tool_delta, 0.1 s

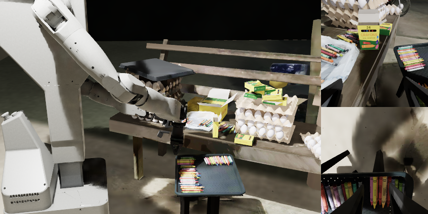R 80 866 1686, -9 99 -7, 7 8 99, 37. L 108 772 1875, 96 26 -10, -10 1 -99, 89. Base. Camera 856, 0 34 94, 100 0 0

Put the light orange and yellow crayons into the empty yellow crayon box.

R500500500500500500501 L500500500500500500500 B510500500
